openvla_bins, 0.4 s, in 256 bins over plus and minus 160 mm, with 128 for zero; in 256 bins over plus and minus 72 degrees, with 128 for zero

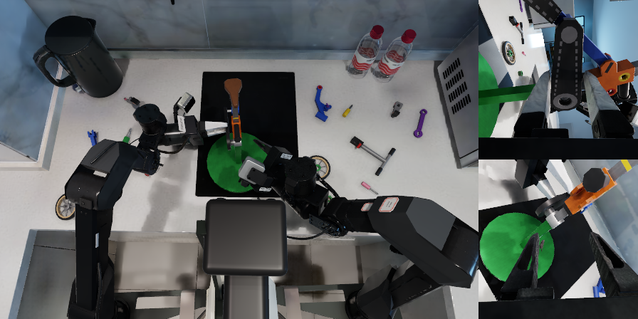R 37 -15 756, -54 -57 62, 48 -81 -32, 49. L -41 -82 828, 100 -9 -3, -5 -20 -98, 31. Camera 929, -1 -32 -95

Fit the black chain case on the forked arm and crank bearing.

128 128 128 128 128 128 122 129 130 129 128 128 128 0
